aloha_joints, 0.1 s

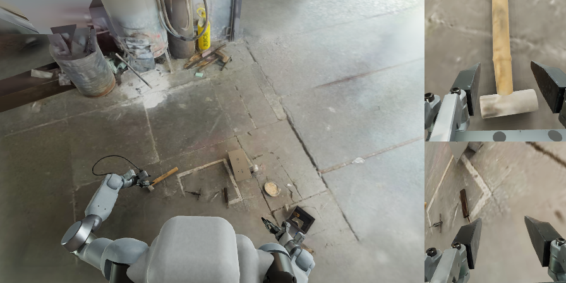R joints -100 88 70 91 19 -38 -56, 205 -331 124, 67 41 -62, -18 -72 -67, 47. L joints 48 -37 8 -57 -18 1 47, 446 383 86, 32 -45 -83, -82 -57 0, 52. Camera 51 -34 1462, 44 2 -90, 2 -100 -1
[0.835, -0.653, 0.143, -1.003, -0.313, 0.014, 0.823, 0.51, -1.744, 1.528, 1.214, 1.591, 0.340, -0.671, -0.981, 0.47]

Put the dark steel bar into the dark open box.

[0.835, -0.653, 0.143, -1.003, -0.313, 0.014, 0.823, 0.52, -1.752, 1.527, 1.138, 1.660, 0.336, -0.692, -0.866, 0.46]
